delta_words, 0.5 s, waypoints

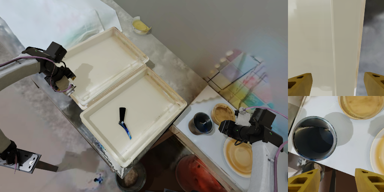R 548 682 219, 13 91 39, 94 0 -33, 42. L -220 794 436, 24 96 15, -68 27 -68, 61. Camera 884, 19 87 45, 98 -22 0

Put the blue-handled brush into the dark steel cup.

R tipaway 0 open 1 L left 2 up 2 near 4 tipaway 0 open 1
